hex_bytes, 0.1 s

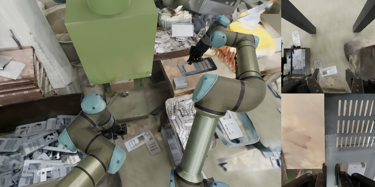R 324 877 789, -36 93 -9, 24 0 -97, 18. L -115 833 263, 16 98 -8, -96 14 -24, 55. Camera 1358, 0 85 53, 100 0 0

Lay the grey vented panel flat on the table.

8B272E843800800800FFD800800800800800800608
